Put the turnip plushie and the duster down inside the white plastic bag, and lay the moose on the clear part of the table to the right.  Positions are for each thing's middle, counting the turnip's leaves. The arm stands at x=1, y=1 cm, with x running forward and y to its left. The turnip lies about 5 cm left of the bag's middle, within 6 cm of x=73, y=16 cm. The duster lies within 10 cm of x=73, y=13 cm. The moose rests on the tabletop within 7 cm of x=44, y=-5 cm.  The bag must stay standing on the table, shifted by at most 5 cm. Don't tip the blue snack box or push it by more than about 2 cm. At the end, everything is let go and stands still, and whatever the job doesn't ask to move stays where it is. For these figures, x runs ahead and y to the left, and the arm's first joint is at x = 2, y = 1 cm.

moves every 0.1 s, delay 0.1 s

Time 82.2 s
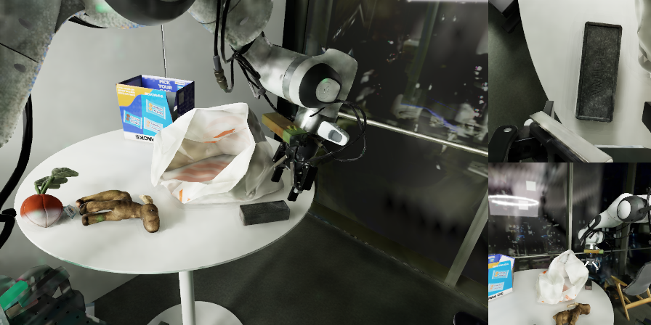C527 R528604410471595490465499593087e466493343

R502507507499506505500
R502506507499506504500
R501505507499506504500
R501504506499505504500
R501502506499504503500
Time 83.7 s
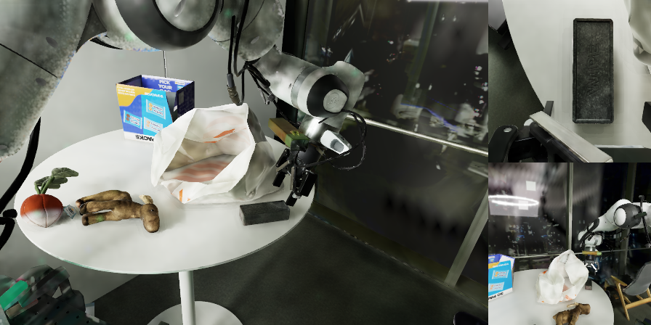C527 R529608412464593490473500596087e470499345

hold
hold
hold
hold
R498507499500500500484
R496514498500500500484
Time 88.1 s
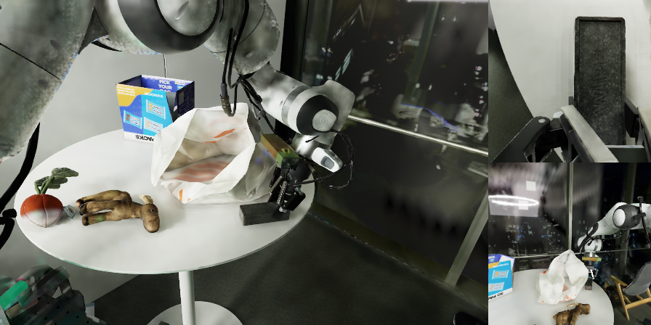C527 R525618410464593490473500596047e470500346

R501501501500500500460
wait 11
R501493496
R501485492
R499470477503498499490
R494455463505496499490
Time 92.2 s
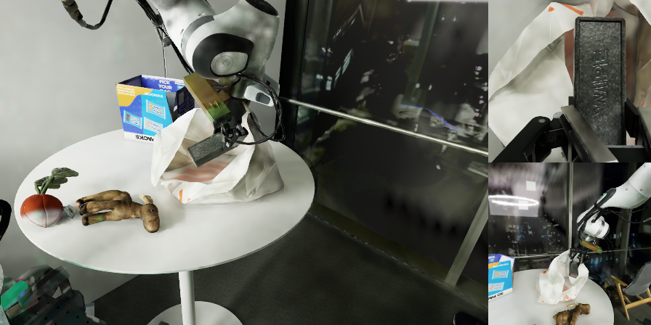C527 R489578429479591537447458574047e439469317

R494505512504498498490
R494503511504498498490
R494502511504498498490
R493502510503498498490
R493502510503498498490
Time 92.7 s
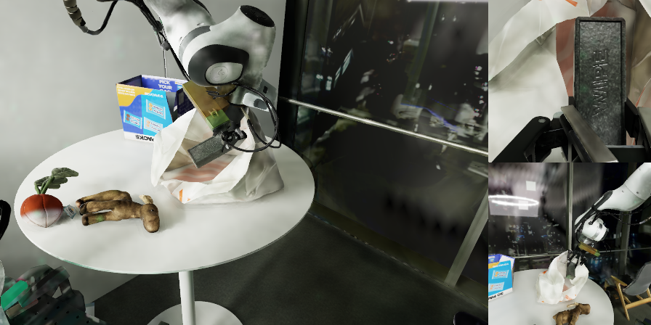C527 R488580433480589541446455571047e440470320

R494501508502498498490
R495500505
R496499503
R496498502
R495498501
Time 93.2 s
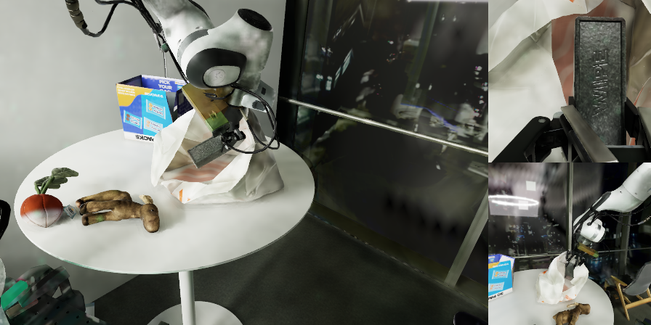C527 R488581435480589542445455570047e440471321

R495498501
R496499500
R497499499
R498499498
R499499497
R500500496
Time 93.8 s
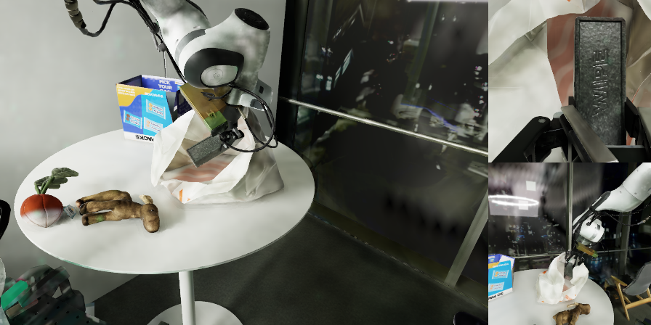C527 R487581436481588542443455569047e440471321

R500500496
R500500496
R499499497
R499499498
R499498498
R499498498
R499499499
hold
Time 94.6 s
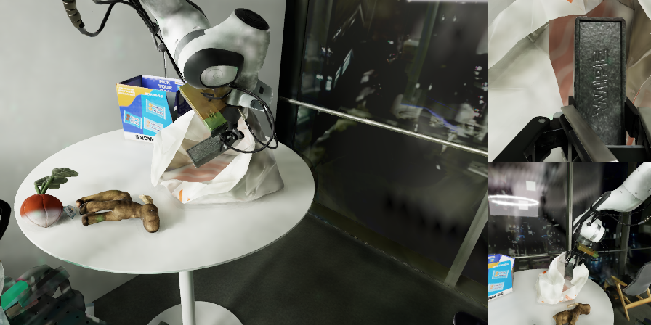C527 R487581435481589542443455569047e440471321

hold
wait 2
R498505504499504503490
R495510508497508505490
R491517513495514509490
R489524518492519511490
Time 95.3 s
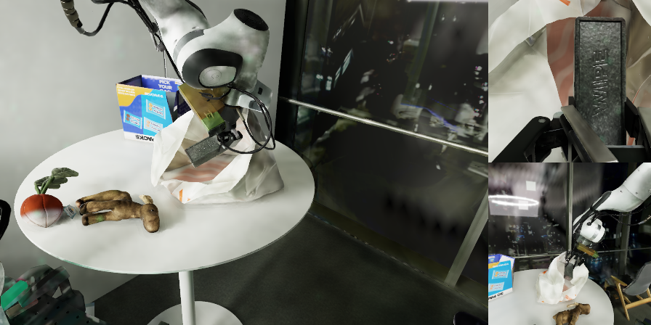C527 R486581435480588542447454571047e440471321

R489529522491521512490
R490531525490522512490
R492531527490522512490
R494531527490523512490
R495532526490523512490
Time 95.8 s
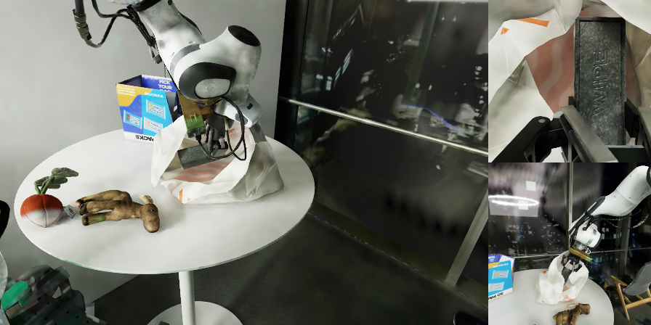C527 R480590439477589539473456586047e442473327

R496532525490523512490
R497533524490523512490
R498533523490523512490
R499533521490522511490
R500532520490521511490
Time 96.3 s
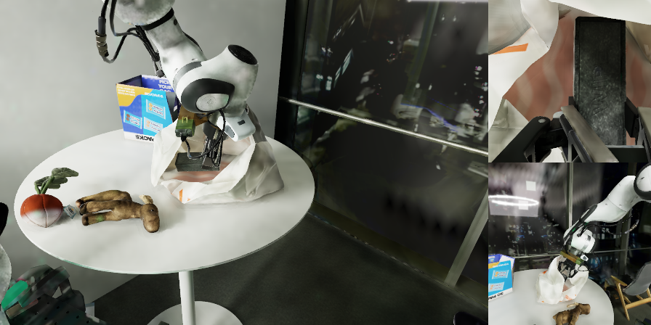C527 R477599443474590535501464593047e445477334

R502531518490520510490
R502529517491519509490
R502522514493514507490
R502520513494512506490
R502517512494510505490
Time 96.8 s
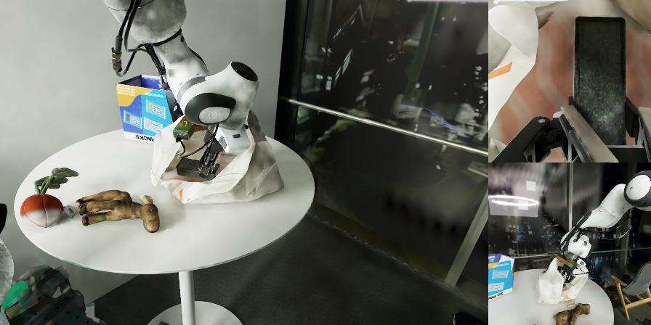C527 R477609446471590532527475593047e448482341

R502516511494510505490
R502514510495508504490
R501514509495507504490
R501514509495507504490
R501515509495508504490
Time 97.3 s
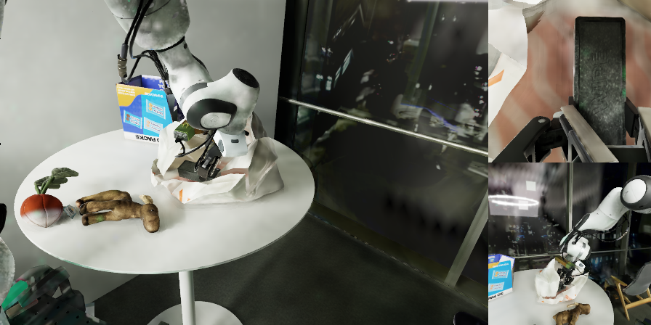C527 R477612446470590531537480591047e449485344

R501514509495507504490
R501512508496505503514
R501509508496503503514
R501507508497502502514
R501506507497502502509
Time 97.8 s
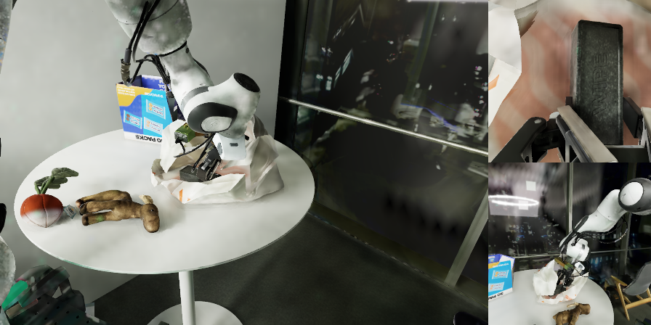C527 R477615447470590531542483589056e449486345

R500506507497501502500
R500506506
R500505504
R501503502
hold
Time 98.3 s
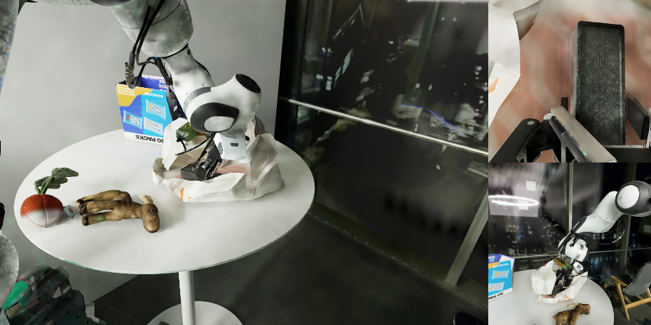C527 R477616449469590530543486589061e449488347

hold
R500499498
R500499498
R499499498
R499499498
R499499498
R499499498
R499499498
R499499498
R499499498
R499499498
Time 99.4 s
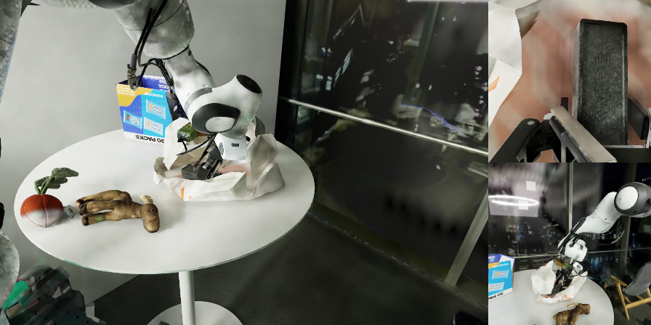C527 R477617449469590529543486589061e449488348

R499499498
R499499498
R499499498
R499499498
R497494499503498499500
R494489500505496499500
R492480501509492497500
R491473502513489496500
R492466500516486494500
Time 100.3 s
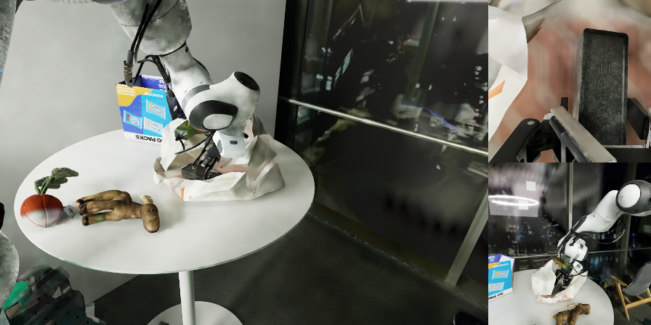C527 R475614449468590530539483591061e448486346

R494463498517485493500
R497461493517483491500
R499462490516482489500
R502463486514482487500
R504464484513482486500
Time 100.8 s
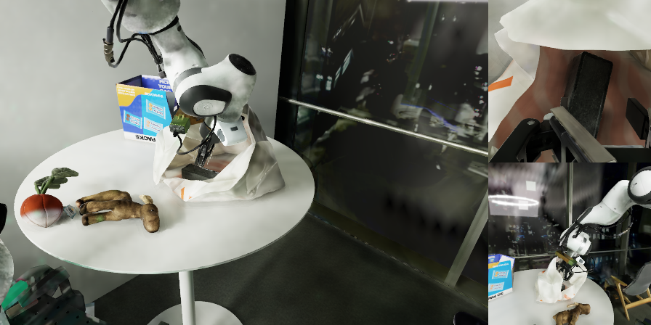C527 R473600448469587538517465592061e446480338

R506465482512481485500
R509466480510481485500
R512468477509480484500
R514469475507480483500
R511479481505485487500
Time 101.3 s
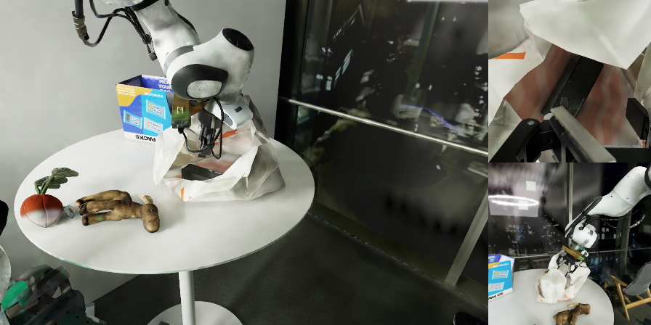C527 R474589443473587542492455589061e441473328

R507488488504491492500
R504496493502495496500
R504501497502496497500
R505503499501497498500
R505502500501498498500
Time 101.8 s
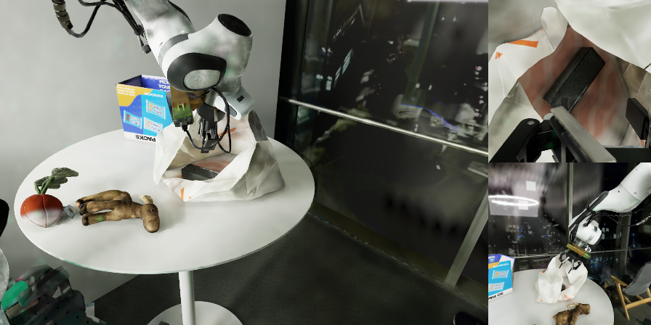C527 R476583439477588542478453585061e438471322

R505501501
R504501502
R502501502
R501501503
R501501503
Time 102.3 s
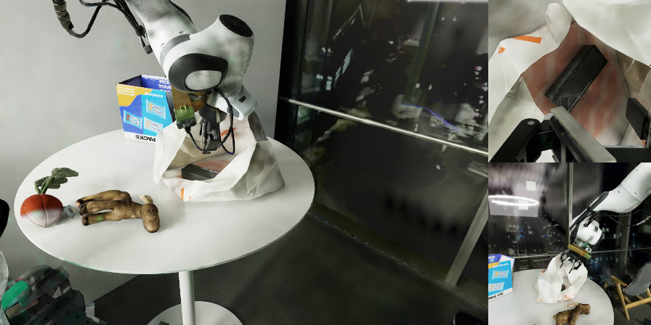C527 R477583438477588542475453585061e439471322

R500501502
R500501502
R500501501
R501502501
hold
R501493490500495496508
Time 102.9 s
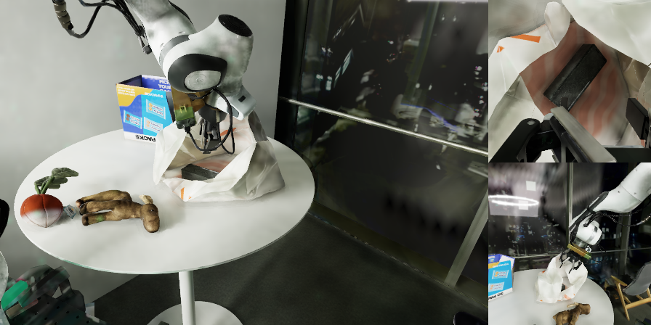C527 R477583438478588543475453585061e439471322

R500484480501489492508
R500483481505469483506
R498484483510452476500
R496488486513439472500
R495493488513436471500
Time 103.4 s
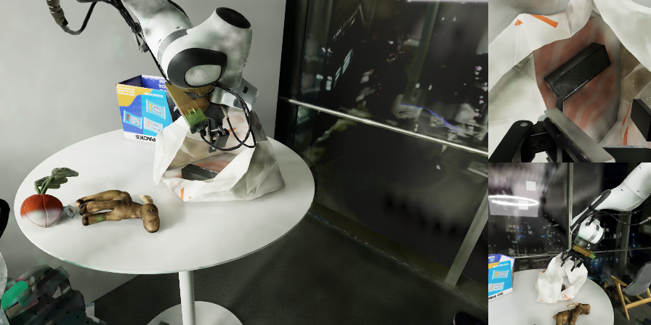C527 R478581436481589542443455568069e437470320

R495496489509451478500
R495496491510449477500
R495495492511443474500
R495494492513437471500
R495494492509451478500
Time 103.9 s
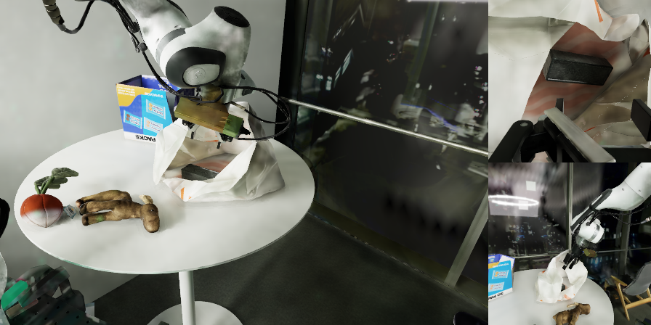C527 R478581435481589542403476505069e437469319

R496494492510449477500
R495494492511443474500
R495494492513437472500
R495493492510452478500
R495493493510449477500
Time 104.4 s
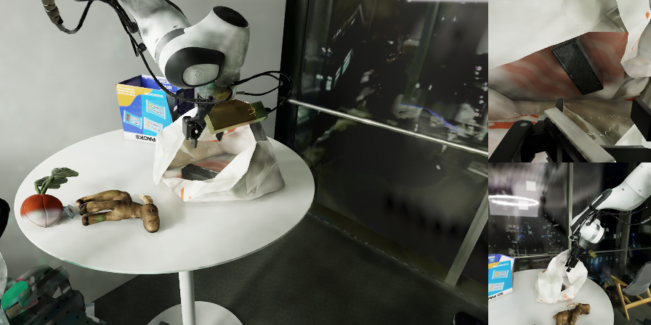C527 R478581435481589542421511440069e437469319

R495493493512443474500
R486491485508449477500
R477490476503459480500
R466490471499468483500
R459489469498473485500
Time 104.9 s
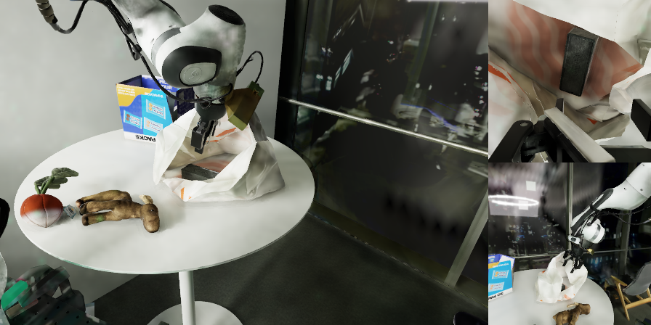C527 R476581433482590539474534410069e435469317

R454490469497474486500
R454492470497475487500
R453494472497476487500
R453496473497476487500
R452497475497476488500
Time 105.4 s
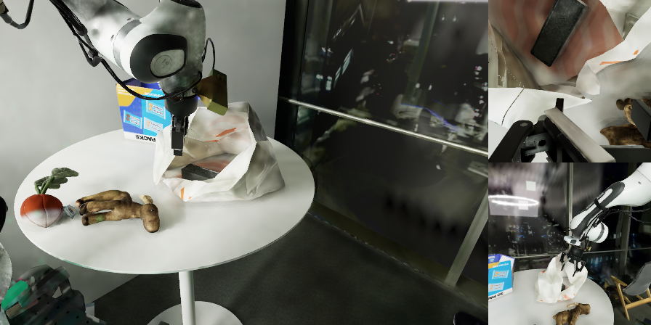C527 R460580425487595530510531406069e428467308

R452497477497476488500
R465496481498483491500
R465496483498483492500
R464497483497483492500
R469497485497485493500
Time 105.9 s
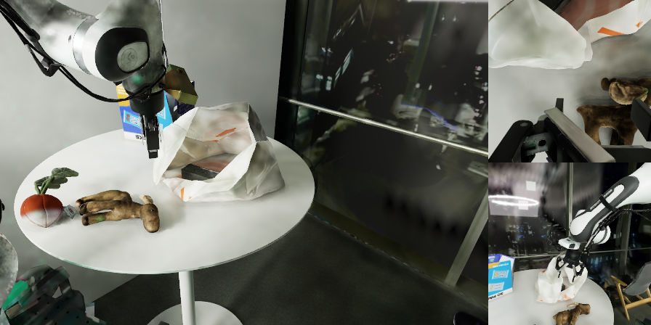C527 R445581420492597524538525411069e423466302

R464498485497484493500
R461498484496483493500
R466498485496485494500
R463498485496484493500
R461498485496483493500
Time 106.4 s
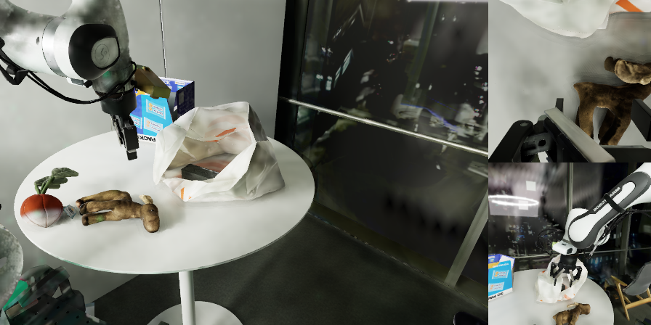C527 R431582417496598519557517420069e420466300

R466498486496484494500
R463498487496483494500
R461498487495482493500
R466498488496485493500
R462498490495484493500
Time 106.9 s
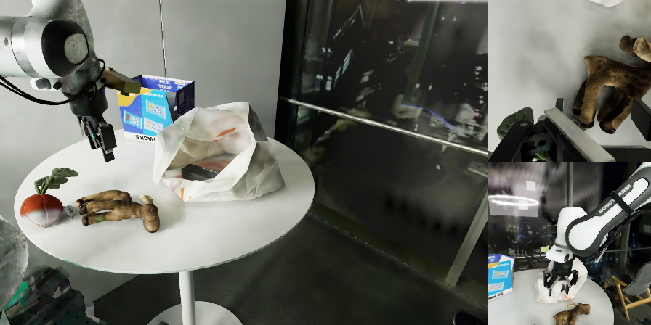C527 R416584414501599514574509434069e418466299

R460498491495483493500
R465497493495485495500
R462499495495484495500
R460501496494482494500
R466502498494485495500
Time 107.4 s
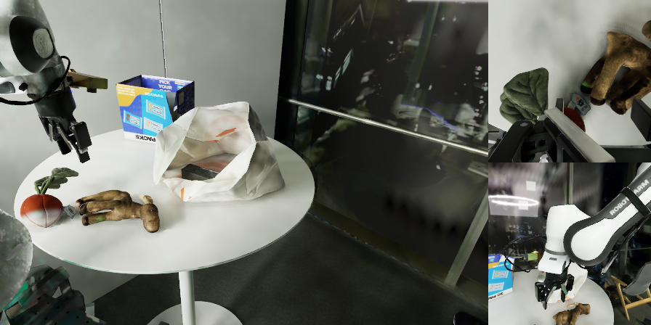C527 R402585410507599511587499451069e416466299

R463504498493483495500
R462506498492481494500
R470504500493485496500
R470505500493485496500
R474506500493484495500
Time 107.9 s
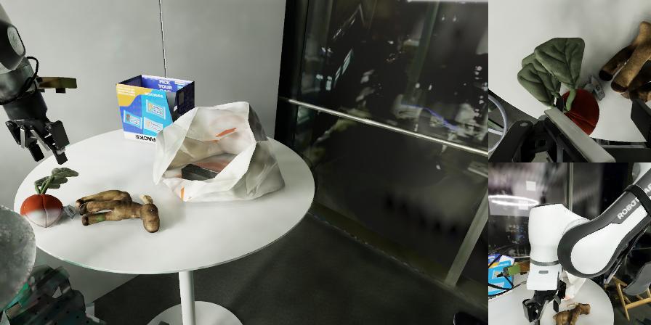C527 R389587408512599507595491471069e416467304

R477505500493485495500
R479507500493485495500
R482507500493486496500
R486506501493487496500
R489505501494489496500
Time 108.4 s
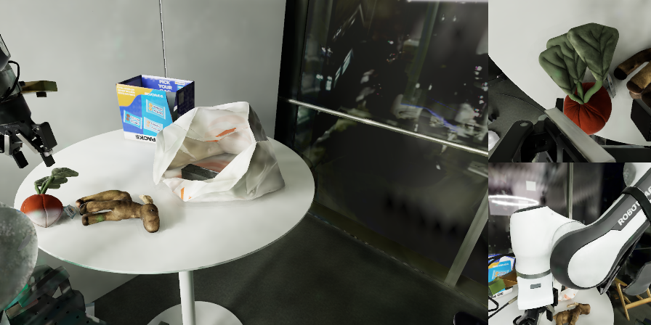C527 R381590407517599504598484490069e416467310

R492505501494489496500
R495505501494489496500
R496506501494489496500
R497506501494489496500
R497505501495491496500
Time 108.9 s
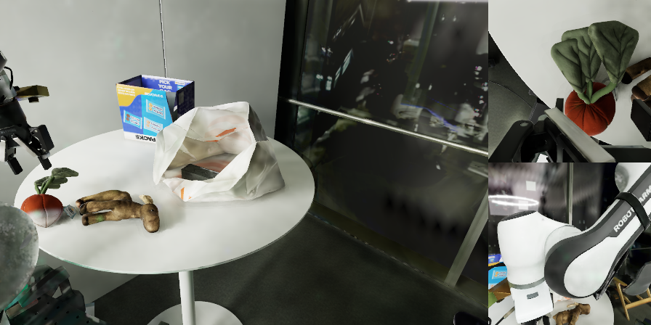C527 R378593407520598502598480505069e417468316

R498502501496494497500
R499500502497497498500
R500498502497498498500
R501497502498499498500
R501496502
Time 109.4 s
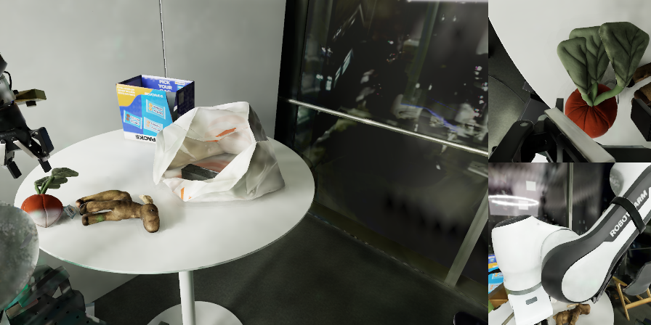C527 R378595407521598500597479512069e417469318

R501496501
R500497501
R500498501
hold
hold
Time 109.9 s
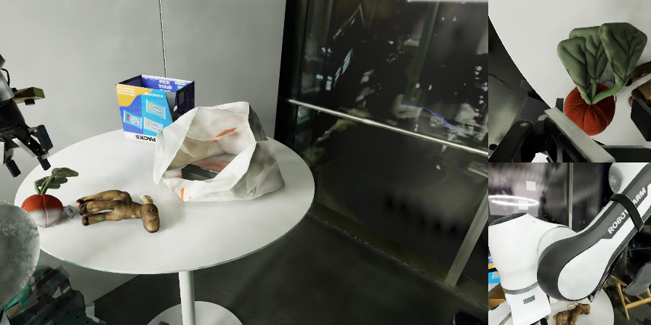C527 R377594407523597499597477512069e417469319

hold
hold
hold
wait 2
R503511499
R506519499
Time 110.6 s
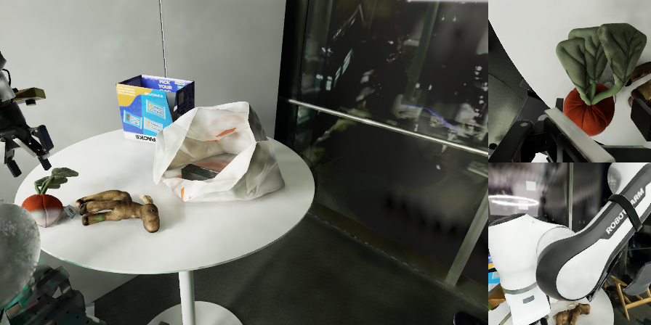C527 R378594407523597499597477513069e417470320

R507523498
R506526498
R504525498
R503522498
R502518498502502502500
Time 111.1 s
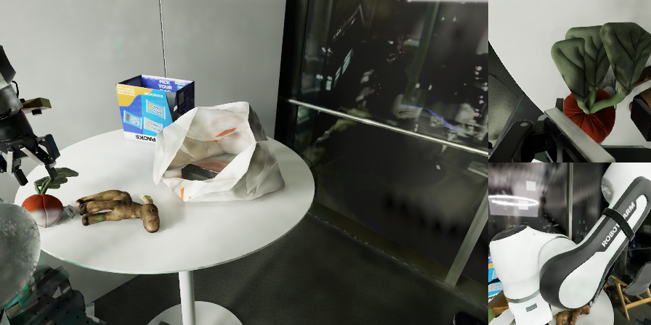C527 R380600407524597498596477515069e418471323

R501515499502502502500
R501513499503502501500
R502513499503502501500
R502513498503502501500
R501512498502502501500
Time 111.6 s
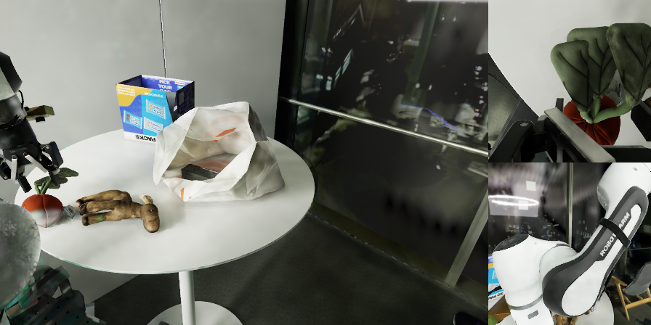C527 R381605407524597498596477515069e418472327

R500509498502503501500
R499506499503503502500
R499504499503503502500
R499503499503502502500
R500503499503502501500
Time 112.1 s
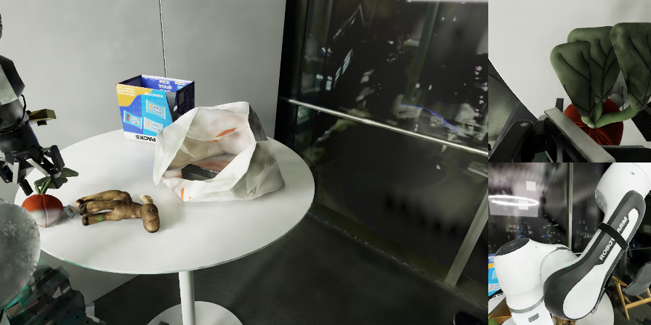C527 R381607407524597498596477515069e419472328

R501503498502502501500
R501501498
R502500499
R502498500
R502498501
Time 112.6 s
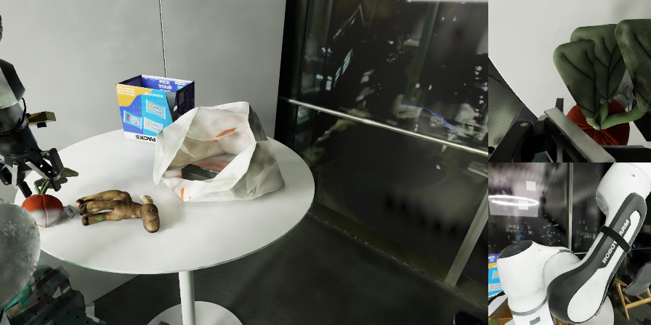C527 R381609406522597499597478513069e419472328

R502497500
R501497500
R501498499
hold
hold
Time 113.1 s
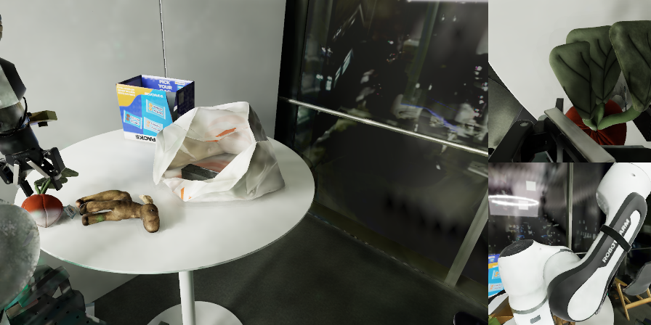C527 R381608407522597499597478512069e419472328

hold
hold
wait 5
R499500500500500500460
R499500500500500500460
R499500500500500500460
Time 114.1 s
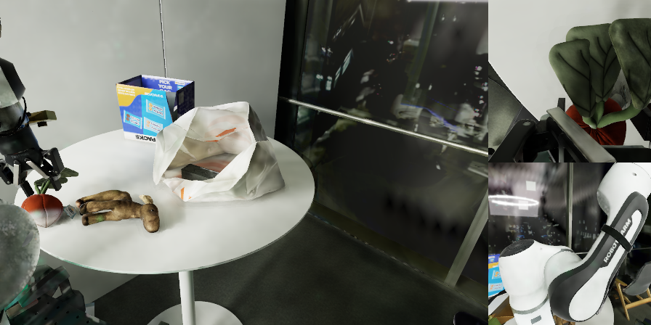C527 R381608406523597499597478513061e419472327

R500500500500500500460
R500500501500500500460
R500500501500500500461
R500500501500500500468
R500500501500500500469
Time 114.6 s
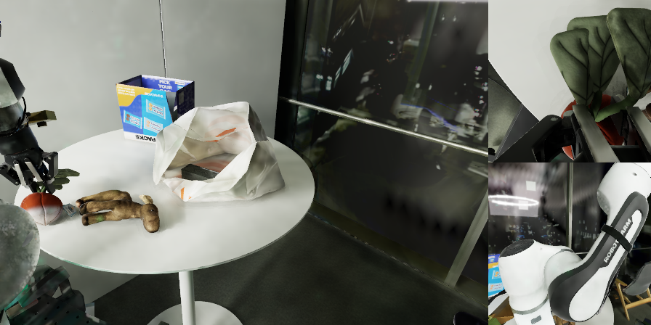C527 R381608406523597499597478513030e419472327

R500500501500500500469
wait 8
R502491500500501500490
R504483499501502500490
R516466497504509501490
R526451493506515503490
R525458490509535502490
R520470487512553501490
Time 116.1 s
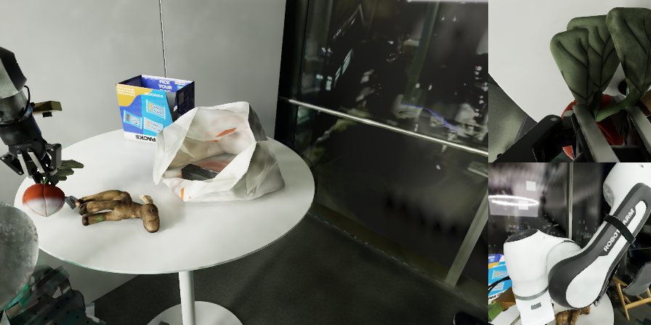C527 R385601409520598501598480501030e419470322

R511486486513564500490
R503497486509551501490
R500501488510555502490
R499501490511563502490
R498500492513569503490
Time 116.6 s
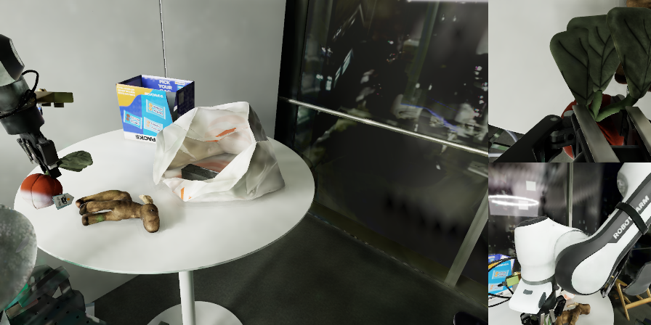C527 R389595407521598504577486438030e417468313

R498500493510555502490
R497500493510557502490
R497500493512564503490
R513486492512557504490
R529472490511546506490
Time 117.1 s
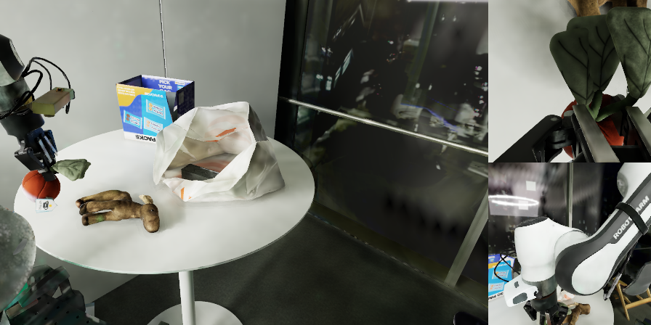C527 R389595407521598503512501401030e417468312

R544462489511536506490
R555456488512531505490
R554460487511527505490
R549466486511524505490
R540475486509521505490
